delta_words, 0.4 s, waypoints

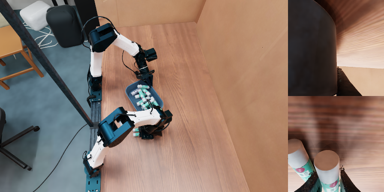R -24 1009 339, -38 92 -2, 10 2 -99, 18. L 35 976 638, 35 66 -67, 82 13 56, 4. Camera 1034, -1 87 50, 100 1 0

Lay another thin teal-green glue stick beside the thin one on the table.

R left 1 down 4 near 2 tipnear 1 tipright 1 close 5 L left 2 down 4 near 1 tipleft 1 close 4
